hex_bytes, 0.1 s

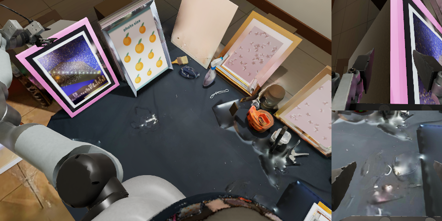R 350 959 -61, 54 58 62, 76 -2 -65, 92. L -543 730 750, 30 61 74, 57 51 -65, 50. Camera 1224, 0 90 43, 100 0 0

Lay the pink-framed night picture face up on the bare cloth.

8008008008008008000007B08308707EC7FA7DA83A
